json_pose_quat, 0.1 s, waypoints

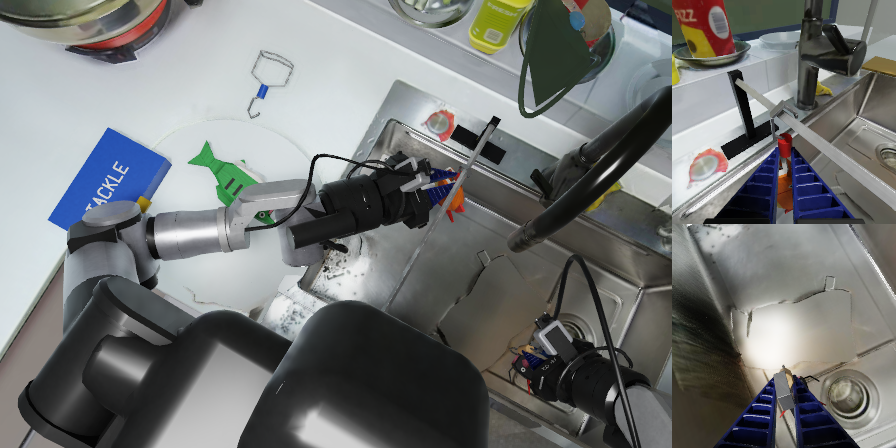R 259 -291 144, 14 47 -87, 91 -41 -8, 17. L 437 -29 266, 70 -67 -25, -69 -73 0, 14. Camera 116 23 1203, 17 9 -98, 47 -88 0
{"right": {"position": [0.259, -0.291, 0.144], "rotation": [0.168, -0.819, -0.515, -0.189], "gripper": 0.017}, "left": {"position": [0.437, -0.029, 0.266], "rotation": [0.227, 0.734, -0.292, 0.570], "gripper": 0.014}}

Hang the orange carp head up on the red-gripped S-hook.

{"right": {"position": [0.259, -0.291, 0.145], "rotation": [0.168, -0.819, -0.514, -0.191], "gripper": 0.000}, "left": {"position": [0.436, -0.030, 0.263], "rotation": [0.227, 0.735, -0.293, 0.568], "gripper": 0.028}}
